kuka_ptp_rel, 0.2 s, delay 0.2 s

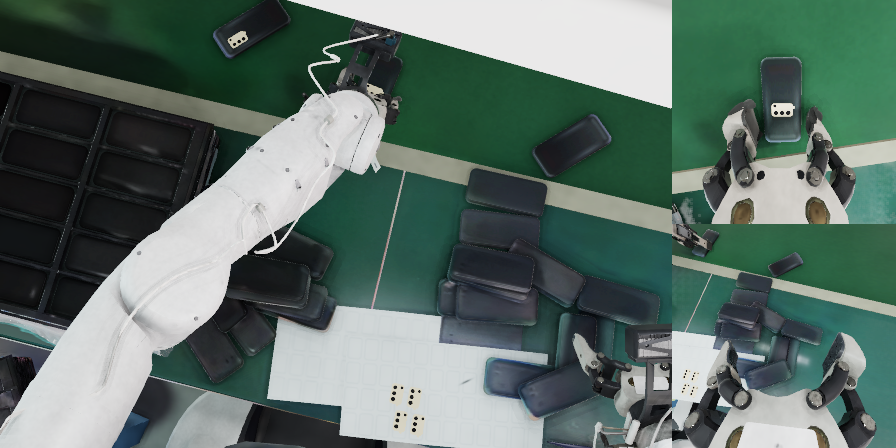R joints -121 -61 122 -133 -45 -16 49, 354 -349 163, 78 22 -58, 27 -96 0, 120. L joints 13 -99 21 -20 -20 18 -27, 639 43 12, 55 -8 -83, -15 -99 0, 65. Camera 237 2 1148, 17 4 -99, 24 -97 0

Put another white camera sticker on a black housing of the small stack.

L: PTP_REL {A1 -2.13, A2 4.10, A3 -0.57, A4 -8.88, A5 -0.22, A6 4.37, A7 0.92}
L: GRIP(65.8)
